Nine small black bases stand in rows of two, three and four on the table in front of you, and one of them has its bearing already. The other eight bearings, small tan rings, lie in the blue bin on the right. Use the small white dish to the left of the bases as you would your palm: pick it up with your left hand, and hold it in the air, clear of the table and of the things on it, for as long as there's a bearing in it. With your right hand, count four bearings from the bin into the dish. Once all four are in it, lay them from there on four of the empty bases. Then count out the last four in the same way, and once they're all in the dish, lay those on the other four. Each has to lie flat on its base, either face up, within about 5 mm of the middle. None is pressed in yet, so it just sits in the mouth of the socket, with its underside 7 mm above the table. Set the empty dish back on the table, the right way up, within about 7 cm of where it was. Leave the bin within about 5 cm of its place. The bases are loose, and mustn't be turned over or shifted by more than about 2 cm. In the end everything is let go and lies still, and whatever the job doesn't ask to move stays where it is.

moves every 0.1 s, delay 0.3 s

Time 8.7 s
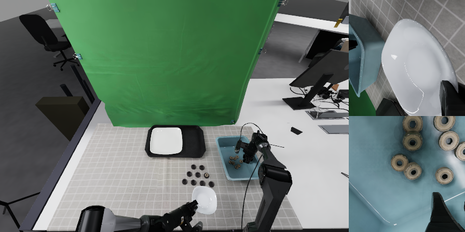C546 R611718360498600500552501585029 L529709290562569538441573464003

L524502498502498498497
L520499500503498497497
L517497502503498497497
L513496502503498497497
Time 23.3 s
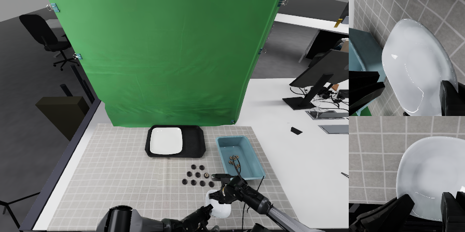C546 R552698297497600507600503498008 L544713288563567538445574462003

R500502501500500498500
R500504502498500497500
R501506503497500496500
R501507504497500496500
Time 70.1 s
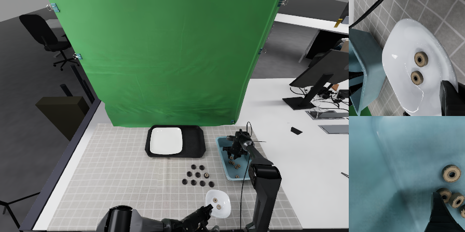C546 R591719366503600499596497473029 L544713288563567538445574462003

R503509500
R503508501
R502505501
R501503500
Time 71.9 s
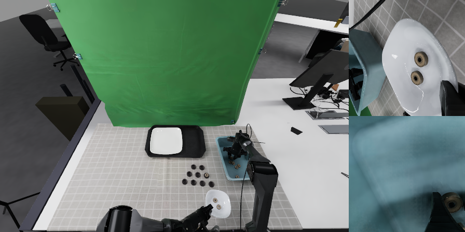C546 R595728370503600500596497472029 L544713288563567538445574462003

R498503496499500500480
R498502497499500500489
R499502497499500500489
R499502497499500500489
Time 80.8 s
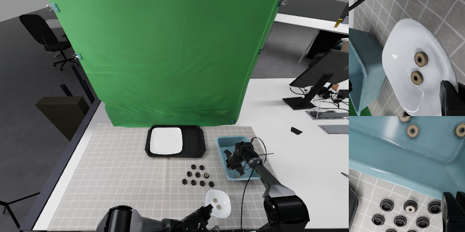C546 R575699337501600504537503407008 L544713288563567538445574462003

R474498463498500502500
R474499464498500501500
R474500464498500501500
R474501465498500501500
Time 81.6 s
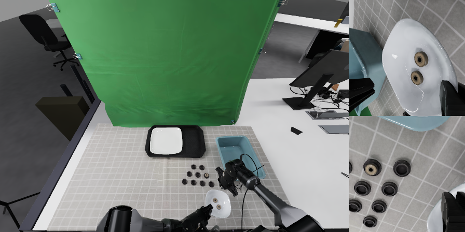C546 R560703312501600496540496408008 L544713288563567538445574462003

R485499483
R486499485502500502500
R486499485502500502500
R488498487502500503500
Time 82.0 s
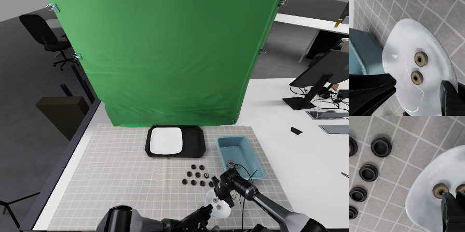C546 R555705303502600494540494409008 L544713288563567538445574462003

R489497489502500503500
R492496493
R494495496
R496494499
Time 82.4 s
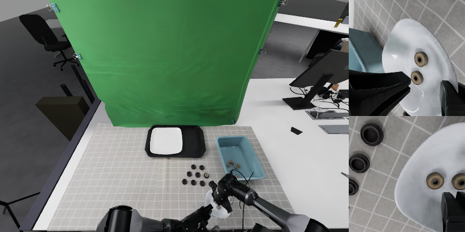C546 R551707298501600495541495409008 L544713288563567538445574462003

R495497499
R495499498
R495501498
R495502498
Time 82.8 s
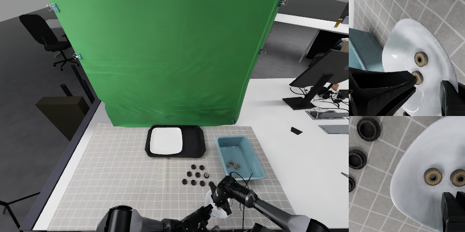C546 R551707298501600495541495409008 L544713288563567538445574462003

R495502498
R495500499
R496498499
R496497499
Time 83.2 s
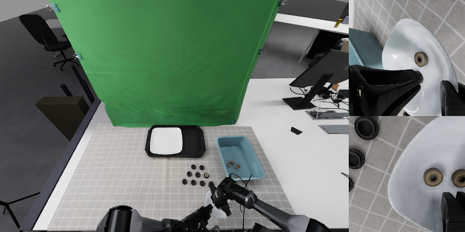C546 R550709297500600496541496409008 L544713288563567538445574462003

R497497499
R497497499
R497497500
R497497500
R497497500
R498497501
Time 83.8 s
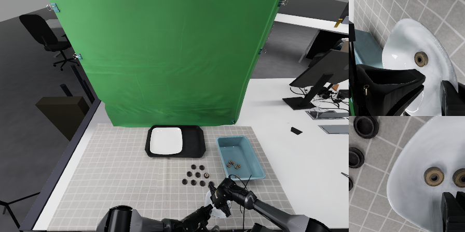C546 R550710297500600496541497409008 L544713288563567538445574462003

R498497502
R499497502
R499498501
hold
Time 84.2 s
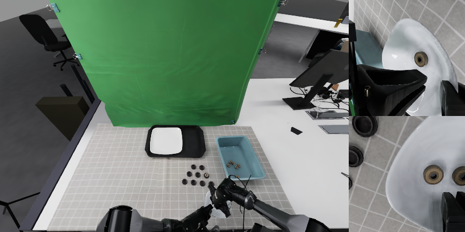C546 R550709296499600496541497409008 L544713288563567538445574462003

hold
R504493507500501500521
R507488512500501499521
R515486522500501499511
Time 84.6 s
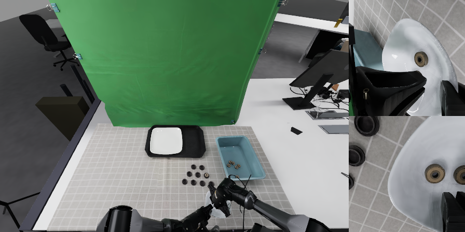C546 R549709297499600496541497409008 L544713288563567538445574462003

R521487529500501498500
R517492521
R518494522
R521495526498500498500
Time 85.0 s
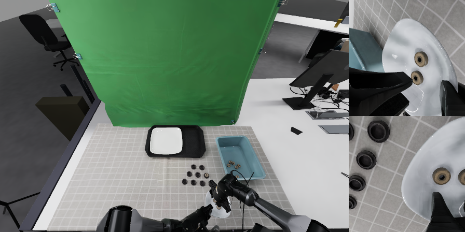C546 R552704303498600498538499408028 L544713288563567538445574462003

R522494529
R523494531500500498500
R524493532501500499500
R525493534502500499500
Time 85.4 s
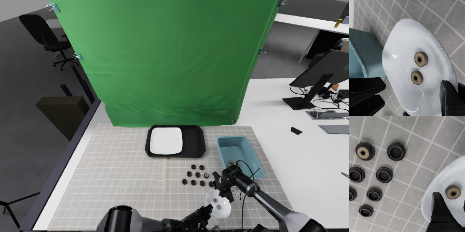C546 R557702312499600498537499407028 L544713288563567538445574462003

R526492535503500499500
R526493535503500499500
R526493535503500498500
R526495536502500498500
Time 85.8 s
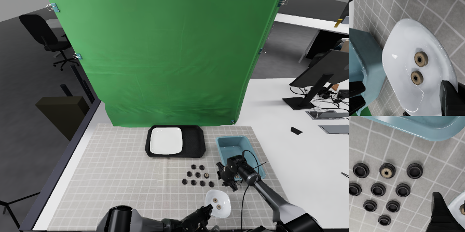C546 R564698324498600502536503407028 L544713288563567538445574462003

R526498536502500498500
R527500536502500498500
R527507535500500497500
R526514534498500497500
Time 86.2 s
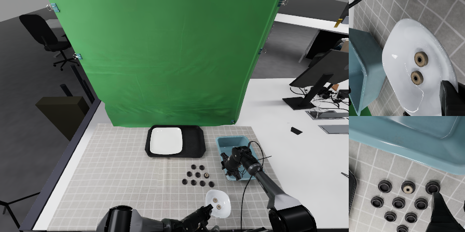C546 R571695336498600507534507406028 L544713288563567538445574462003

R525519533496500497500
R523528527494500497500
R520535521492500498500
R517537516491500498500
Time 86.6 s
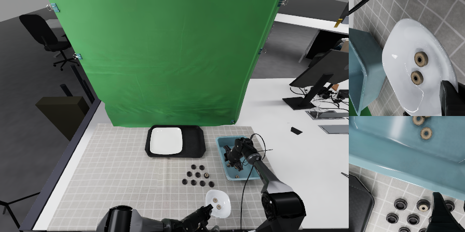C546 R578698348500600506533506406028 L544713288563567538445574462003

R513527511494499498500
R510523507497499498500
R508521505
R508522505
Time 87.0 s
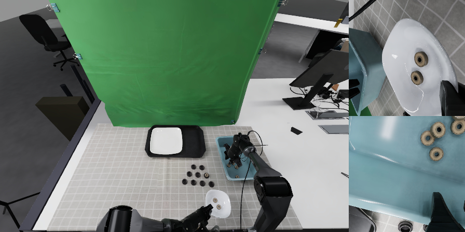C546 R582709354501600497533497406028 L544713288563567538445574462003

R507522503500500498500
R507521500
R507516498
R506511497
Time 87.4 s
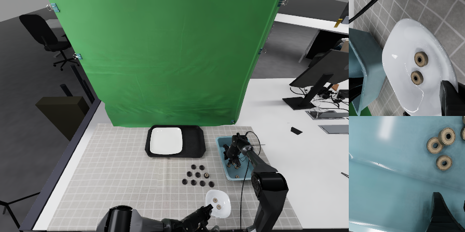C546 R583714356501600498533498406028 L544713288563567538445574462003

R506508497
R506507497
R506507496
R506507496
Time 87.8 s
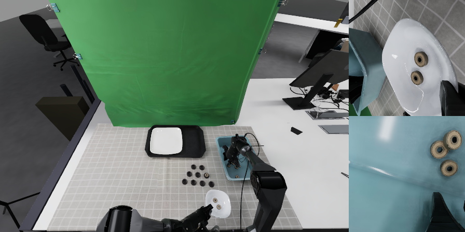C546 R583716357501600498533498406028 L544713288563567538445574462003

R505505497
R504506499
R503507500
R503508500
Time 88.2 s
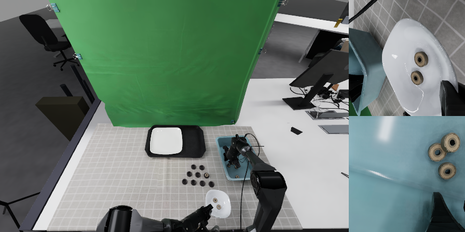C546 R584718356502600497533496406028 L544713288563567538445574462003

R503509500
R503508500
R501505500
hold
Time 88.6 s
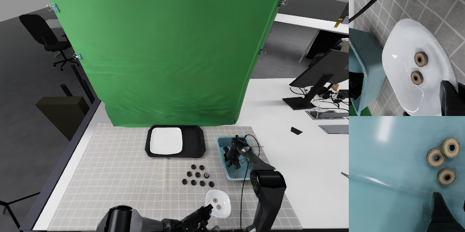C546 R585720356503600497532496405028 L544713288563567538445574462003

hold
hold
R503505500
R505509500
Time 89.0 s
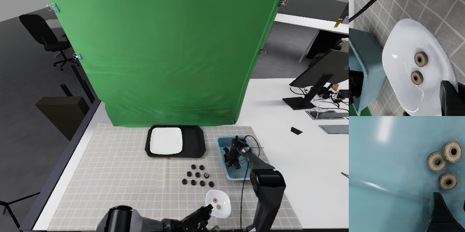C546 R585721356503600497532496405028 L544713288563567538445574462003

R507511501
R505510501
R502509501
R500509500
R500506500
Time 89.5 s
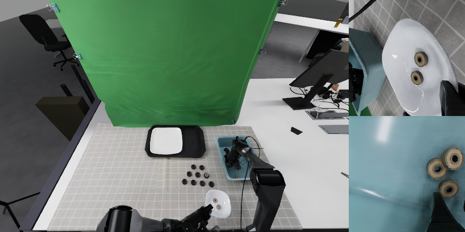C546 R587724356503600497533496406028 L544713288563567538445574462003

R500506500
R499506500
R499505500
R499503500
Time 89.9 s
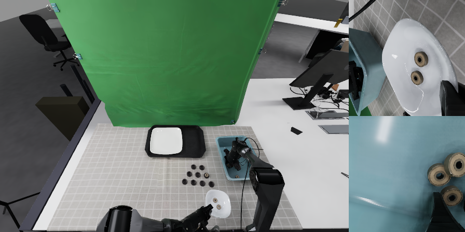C546 R587727356503600497533496406028 L544713288563567538445574462003

hold
hold
hold
hold
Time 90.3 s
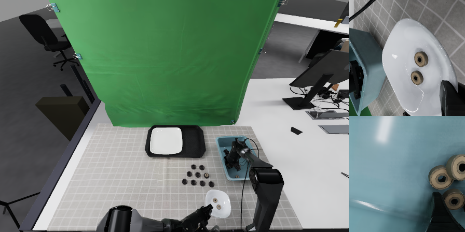C546 R587728356503600497533496406028 L544714288563567538445574462003

R500500500500500500481
R500500500500500500481
R500500500500500500489
R500500500500500500490
R500500500500500500490
hold
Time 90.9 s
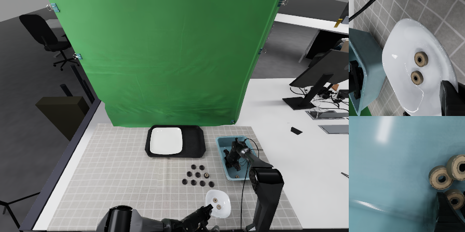C546 R587728356503600497533496406021 L544714288563567538445574462003

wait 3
R500493500
R500486500
R499474498
R497461498500499501490
R494449495
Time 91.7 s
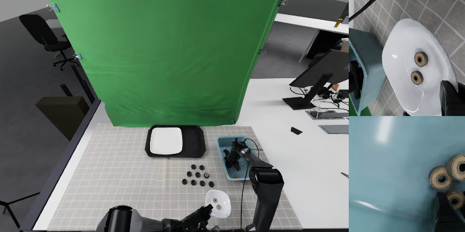C546 R587728356503600496533496406020 L544714288563567538445574462003

R491443490
R485441481505498501490
R480440475509498502490
R476453470508498502490
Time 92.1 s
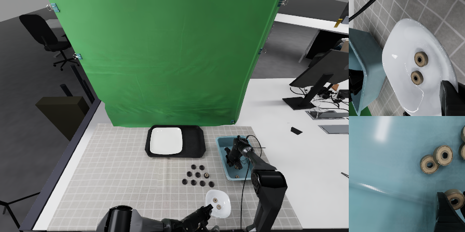C546 R587716354502600495533495406020 L544714288563567538445574462003

R474469465505499502490
R474480464502500502490
R474488463500500503490
R473492462
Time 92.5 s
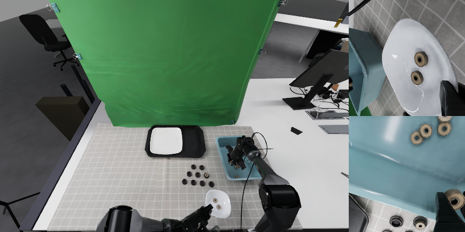C546 R581700345502600505537503407020 L544714288563567538445574462003

R473495462498500502490
R473499462497500502490
R474501462497500502490
R475503462496500502490
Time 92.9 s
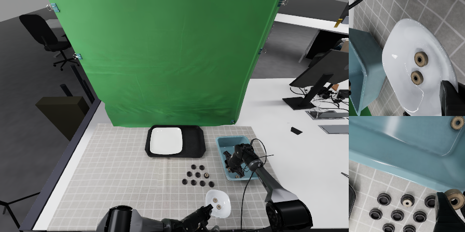C546 R573698334501600504538504407020 L544714288563567538445574462003

R475504462496500501490
R474505462496500501490
R475505462496500501490
R476506463
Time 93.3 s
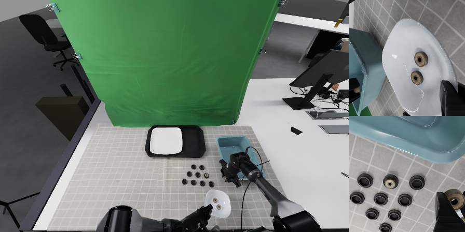C546 R565700322500600500539500408020 L544714288563567538445574462003

R476506463
R476506466499501501490
R483503478
R486503482
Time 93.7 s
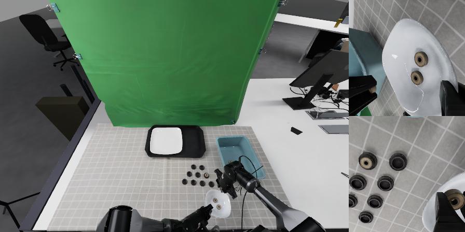C546 R558703309501600496541496409020 L544714288563567538445574462003

R487503483501500502490
R487503483
R488502485
R490501488
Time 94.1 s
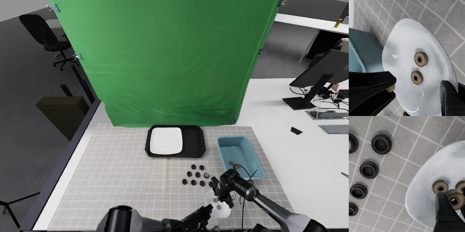C546 R553705302501600495541495409020 L544714288563567538445574462003

R493500492
R496499496
R497498498
R497501498
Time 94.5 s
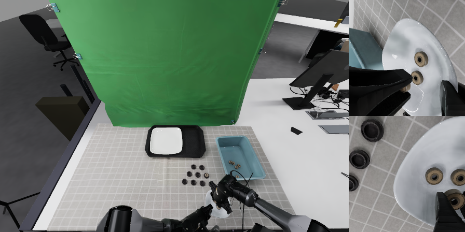C546 R551706298501600496541496409020 L544714288563567538445574462003

R497504497
R496506496
R496506496
R496506497
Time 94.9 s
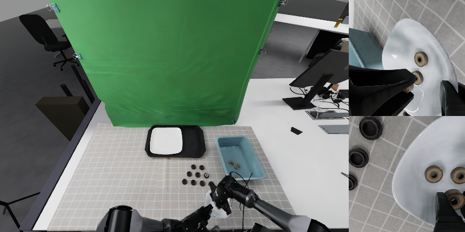C546 R550707298501600496541496409020 L544714288563567538445574462003

R497503498
R497502498
R498501498
R498501498
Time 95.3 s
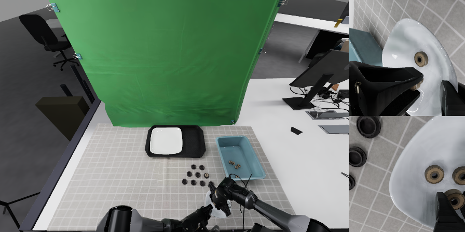C546 R550708297500600497541497409020 L544714288563567538445574462003

R499501498
R499500498
R499500498
hold
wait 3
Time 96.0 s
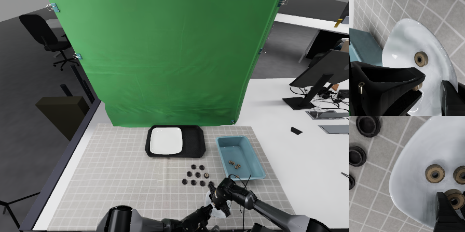C546 R549709297500600497541497409020 L544714288563567538445574462003

R509500504
R518500507501500498490
R527506510501499496490
R532510512502499496490
R524512510503499497490
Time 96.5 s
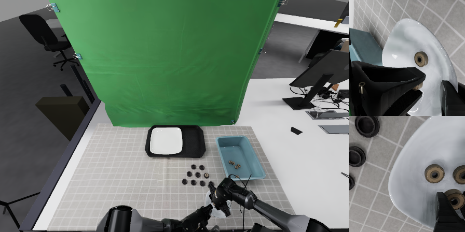C546 R551709297500600496540496408020 L544714288563567538445574462003

R514512507503498498490
R506508505503498500490
R504506504
R503503503501499499514
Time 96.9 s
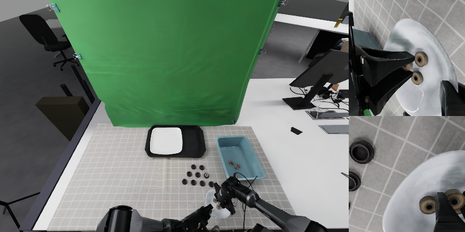C546 R558713299503600496540495408020 L544714288563567538445574462003

R503502502500499499509
R503501502500500499505
R503500502
R503500502
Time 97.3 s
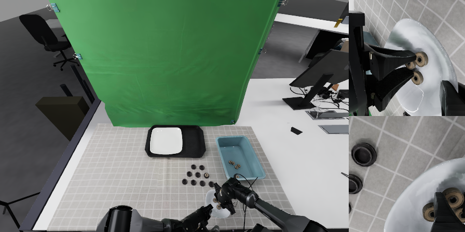C546 R558714300502600497540497408030 L544714288563567538445574462003

R503500502
R502500502
R502500502
hold
R501493501
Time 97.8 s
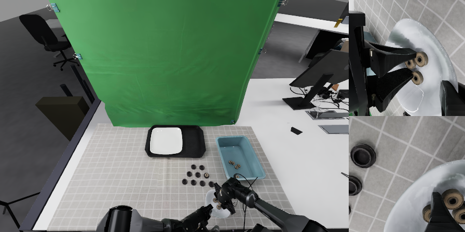C546 R558714300503600497540496408029 L544714288563567538445574462003

R500486501
R503473505500506500500
R504462509501512500500
R510462519503515501500
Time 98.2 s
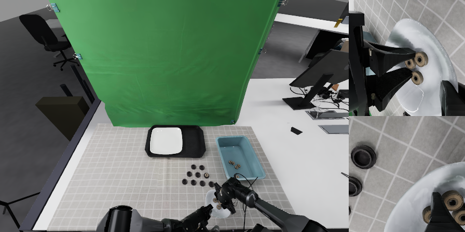C546 R559714300504600497540496409029 L544714288563567538444574462003

R515468526504516502500
R516475526504514502500
R517482530503512501500
R518488533501511501500
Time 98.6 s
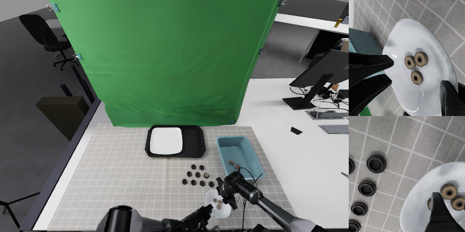C546 R562704306503600498527497404029 L544714288563567538444574462003

R520492537500511500500
R514495525500508500500
R513497525500508501500
R515499529499509501500
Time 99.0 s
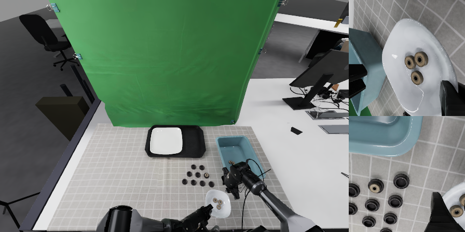C546 R568700316502600500513500401029 L544714288563567538444574462003

R519499536499511501500
R512498526500508501500
R512500526500508501500
R514501530500509501500
